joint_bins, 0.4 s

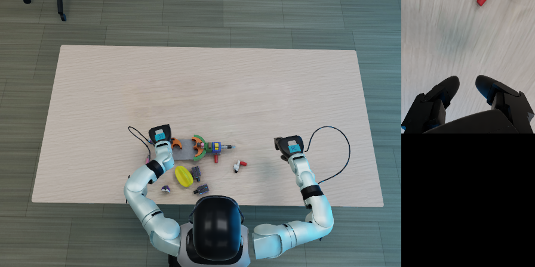R joints -37 -78 39 7 -16 0 2, 320 -264 147, 1 2 -100, 90 44 2, 23, tips -11 67 126, -10 97 123, -47 42 56. L joints -72 53 -77 11 -21 53 19, 371 187 95, 5 -15 -99, 100 8 4, 23, tips 11 63 126, 11 94 129, 46 40 54. Camera 59 57 1200, 30 0 -95, 3 -100 1

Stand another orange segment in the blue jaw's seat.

128 128 128 128 128 128 128 76 128 128 128 128 128 128 128 128 128 127 130 128 126 128 128 126 81 128 128 128 128 128 128 128 128 128
